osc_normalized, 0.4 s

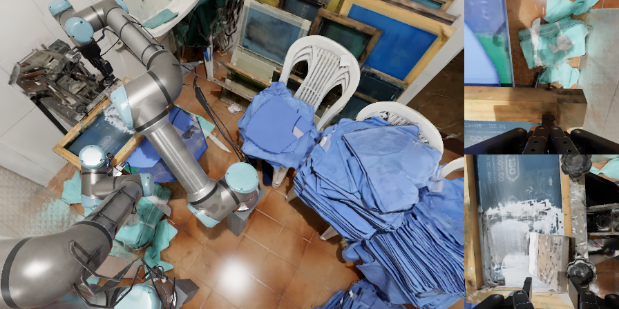R 766 -282 174, -21 0 -98, 98 4 -21, 47. L 510 32 66, 42 4 -91, -10 100 0, 0. Camera -167 22 1081, 26 -33 -91, -79 -61 0

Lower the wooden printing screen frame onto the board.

[-0.001, -0.002, -0.001, 0.000, 0.000, 0.000, -0.08, 0.004, -0.003, -0.025, 0.000, 0.000, 0.000, 1.00]
